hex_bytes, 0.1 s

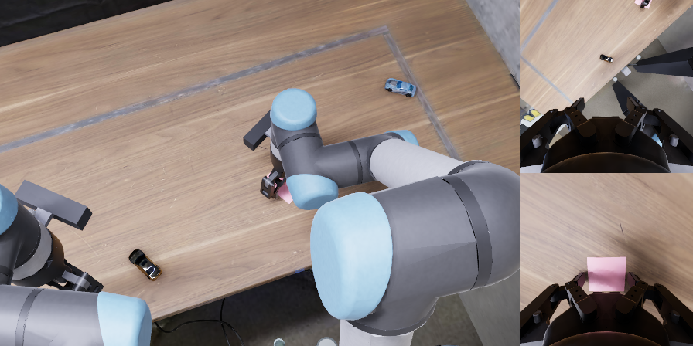R 57 1123 495, 0 100 0, 65 0 76, 85. L -281 820 203, 1 100 0, 92 -1 -40, 85. Camera 1135, 0 91 41, 100 0 0

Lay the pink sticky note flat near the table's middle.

8018087FC800800800181800800800800800800004
